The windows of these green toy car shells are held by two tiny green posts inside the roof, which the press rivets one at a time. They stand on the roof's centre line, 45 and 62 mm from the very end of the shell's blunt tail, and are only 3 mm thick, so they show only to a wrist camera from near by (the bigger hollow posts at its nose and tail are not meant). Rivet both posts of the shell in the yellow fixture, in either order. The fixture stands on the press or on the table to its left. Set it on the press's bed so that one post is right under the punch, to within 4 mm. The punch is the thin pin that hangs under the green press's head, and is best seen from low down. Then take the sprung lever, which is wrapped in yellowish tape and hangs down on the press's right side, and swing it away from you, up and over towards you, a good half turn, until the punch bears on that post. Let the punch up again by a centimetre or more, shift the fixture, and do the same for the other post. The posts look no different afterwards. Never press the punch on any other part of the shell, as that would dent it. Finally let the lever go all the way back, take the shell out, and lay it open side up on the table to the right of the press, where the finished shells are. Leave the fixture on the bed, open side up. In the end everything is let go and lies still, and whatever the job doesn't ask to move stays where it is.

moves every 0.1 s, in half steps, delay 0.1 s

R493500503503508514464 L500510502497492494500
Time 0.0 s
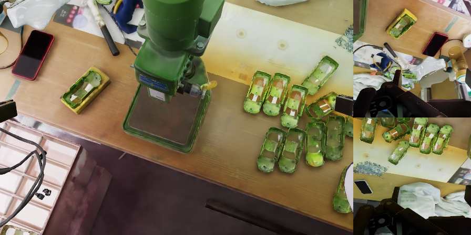C573 R591678313498587549400497502088e573635164 L408679312502587550400504496088e420637161

R485502505505516528464 L501520506496486489500
R475506509505524548467 L500536512492476481500
R467510510504532562477 L501544516492468477500
R462514513498538576488 L501554518491464473500
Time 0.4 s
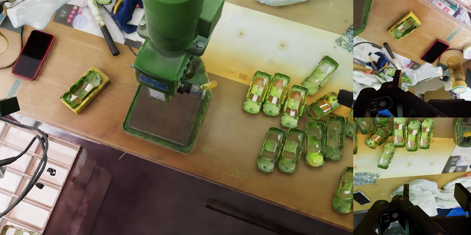C573 R587678315479582553409464520055e575635164 L409685314505589545404517478088e422633165

R458518516493542583500 L504556520490460469500
R456522516484542585500 L503558518488460468500
R458522516477542584500 L504558520488460470500
R458524516469542581500 L504558520488460470500
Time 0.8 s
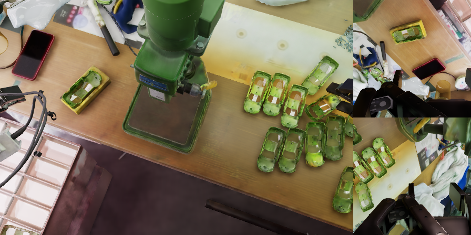C573 R578683317450566556459425551052e580633165 L410697317513591540422534448088e423625174

R461524518466540580500 L504560520490458469500
R459528518458540579500 L502558520490458467500
R461528518452540578500e512464542 L502556520490460467500
R460532516447538575500e505460548 L504556520488460468500
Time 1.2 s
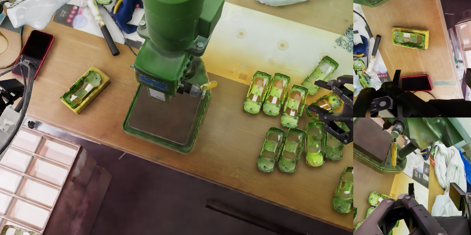C573 R569688321433547557524441577052e584628172 L410710321523590538452544424088e422618185

R460532516443536574500 L506558521488460470500
R460534516437536573500 L506558521490460469500
R460534516434534572500 L504558522490460467500
R460538516431534566500 L504558522490460467500
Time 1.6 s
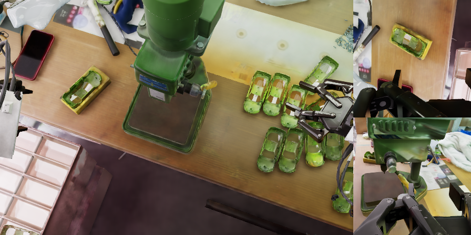C573 R561695324426535558563506577052e586621182 L411723324532587538489544411088e417613199

R460540516429534564500 L504558524490460469500
R460540516424534561500 L504558524490460469500
R460542516422534560500 L504558522490460467500
R460544516419534556500 L502556522490460467500
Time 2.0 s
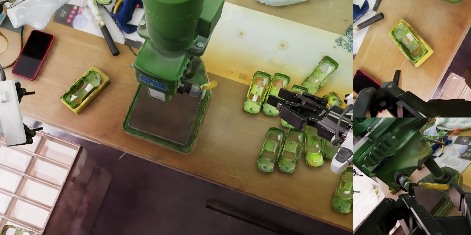C573 R553704326425532559559572536052e587615193 L412735328540581542527533410088e413610215

R461544518419534554500 L503558524490458469500
R461546518416536551500 L503558524490460469500
R461546518416536549500 L503558524490460469500
R462544515422534539500 L500552522490464471500
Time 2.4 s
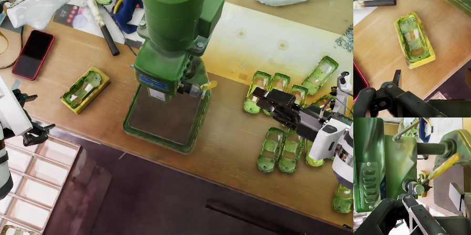C573 R545714329427539556524592468052e587611205 L412747331545575548560515422088e414610233

R468540516429532534500 L502548520491468475500
R476532511446524525500 L501536516494474481500
R481524508460516516500 L500528512495480487500
R493512505481510508500 L501510506499492494500
